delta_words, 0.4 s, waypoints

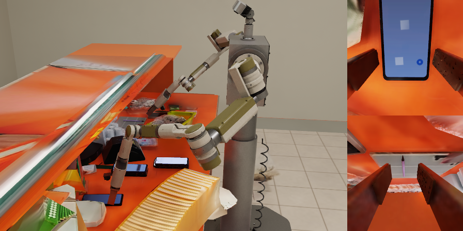R -150 805 2269, -66 75 9, -12 0 -99, 39. L -252 857 1382, -28 96 -1, -3 0 100, 84. Camera 884, 0 34 94, 100 0 0

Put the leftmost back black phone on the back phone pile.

R right 0 close 1 L down 8 tipaway 0
